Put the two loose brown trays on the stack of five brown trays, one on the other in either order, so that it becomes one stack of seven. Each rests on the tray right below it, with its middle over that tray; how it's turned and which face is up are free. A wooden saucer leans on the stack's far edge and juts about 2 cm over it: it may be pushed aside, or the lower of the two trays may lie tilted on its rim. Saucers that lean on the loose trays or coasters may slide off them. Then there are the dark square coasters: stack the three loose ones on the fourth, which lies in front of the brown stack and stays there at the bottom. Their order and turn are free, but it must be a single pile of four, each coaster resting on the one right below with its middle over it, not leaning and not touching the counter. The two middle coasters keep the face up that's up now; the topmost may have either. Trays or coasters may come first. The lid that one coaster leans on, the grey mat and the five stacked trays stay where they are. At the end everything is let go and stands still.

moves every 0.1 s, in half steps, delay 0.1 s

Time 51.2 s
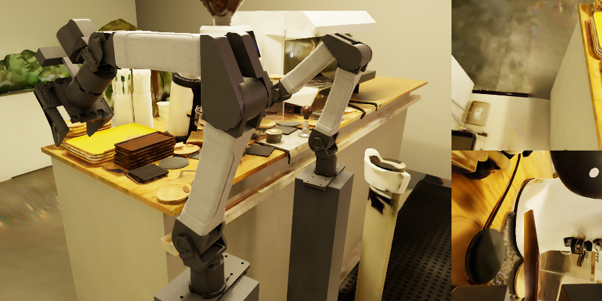C521 R526592585464544583495411545009 L418566432437564544558501582075

R482508422489488497491
R490506438491492496491
R493506442493496496491
R491504442495498495491
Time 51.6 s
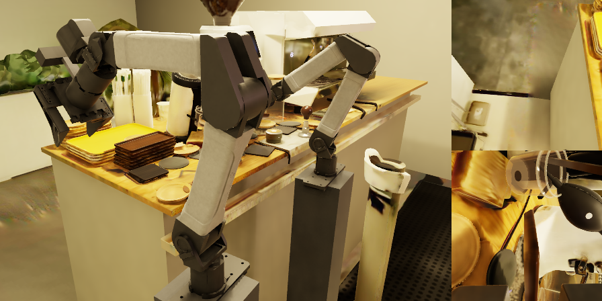C521 R519591574453546575491413548009 L418566432437564544558501582075

R481496433495494497491
R489492451
R487484458500502500491
R479476458502502501491
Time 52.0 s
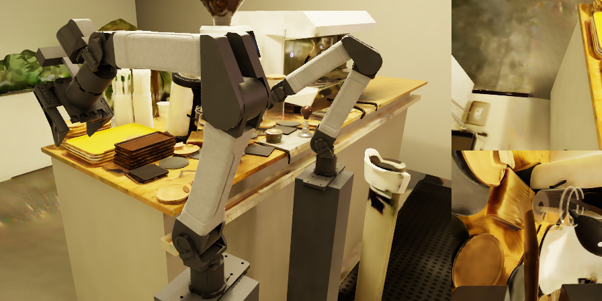C521 R514593562447550568484415550009 L418566432437564544558501582075

R464470447503498503491
R472474462
R473482468502504501491
R471486466502504499491
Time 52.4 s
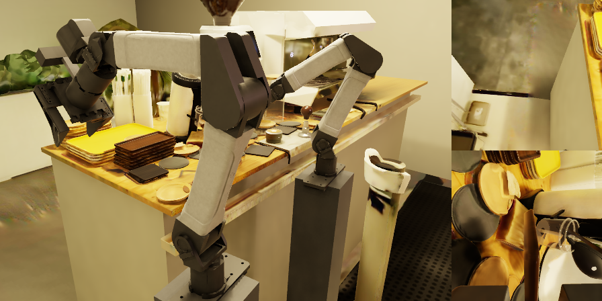C521 R506590553440549563482415549009 L418566432437564544558501582075

R458484457503500497491
R467484467
R462480473504504501491
R460482475504504501491
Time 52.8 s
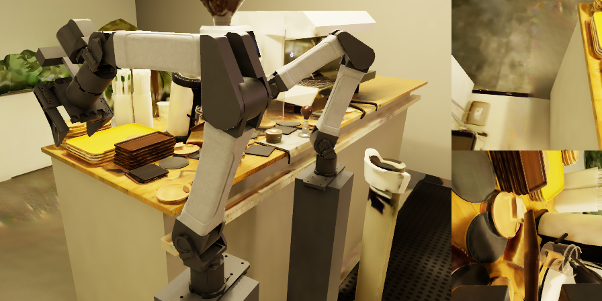C521 R498590544436550559478416549009 L418566432437564544558501582075

R446482467506502498491
R459484476506502498491
R453484479506504498491
R450484482506504498491
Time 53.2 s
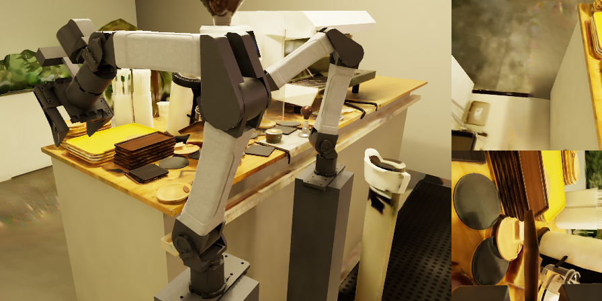C521 R488589537434551555474416547009 L418566432437564544558501582075

R436484477508502498491
R450486484506502500491
R449486488508504498491
R442486492508504498491
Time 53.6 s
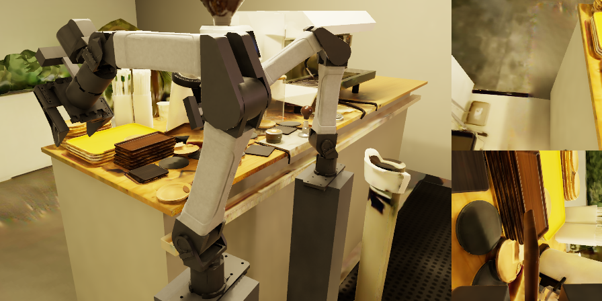C521 R478588531432551552472416546009 L418566432437564544558501582075

R423484489510502497491
R442486492509502496491
R444488498511500493491
R439492503512500491491
